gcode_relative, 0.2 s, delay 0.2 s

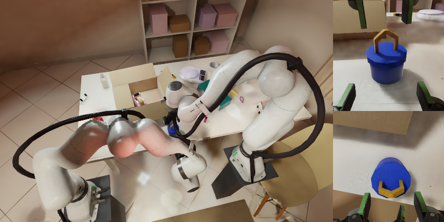R 278 -98 112, 1 -1 -100, 26 -97 1, 63. L 203 -97 36, 98 1 -19, 1 -100 1, 86. Camera -306 84 1084, 57 -13 -81, -23 -97 0

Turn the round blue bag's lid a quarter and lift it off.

T1 G91 G1 X0.0 Y0.0 Z0.0 A0.0 B0.0 C0.0 S63.4
T2 G91 G1 X5.9 Y0.1 Z-1.5 A0.1 B0.1 C-0.1 S85.6
